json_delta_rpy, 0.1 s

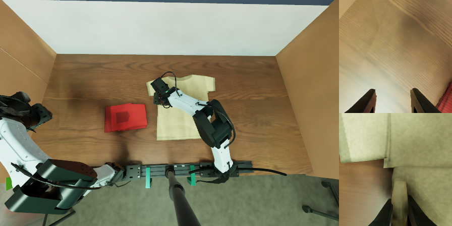R 403 51 22, 29 25 -92, -1 -96 -26, 12. L 250 525 232, 39 28 -88, 59 -81 1, 33. Camera 65 30 785, 32 -4 -95, -3 -100 4

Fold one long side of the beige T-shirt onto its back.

{"right": {"position": {"x": -0.3, "y": -5.5, "z": 9.1}, "rotation": {"roll": 3.7, "pitch": 0.1, "yaw": 0.1}, "grip": 0.00}}
